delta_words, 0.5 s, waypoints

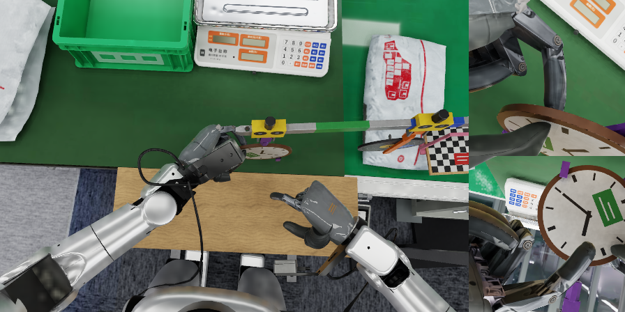R 96 765 50, -48 78 39, -39 -60 70, 65, tips 76 115 123, 70 163 133, 26 100 80, 22 99 84, 8 124 87. L 25 757 173, 89 45 6, 4 4 -100, 5, tips 35 -140 96, 21 -129 141, -11 -109 87, -17 -112 85, -26 -133 88. Camera 908, 0 98 20, 100 0 0

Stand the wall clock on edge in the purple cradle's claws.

R right 0 open 5t500501500i500500500r500500500 L away 4 tipnear 2 open 21t501501502i500499501m500500500
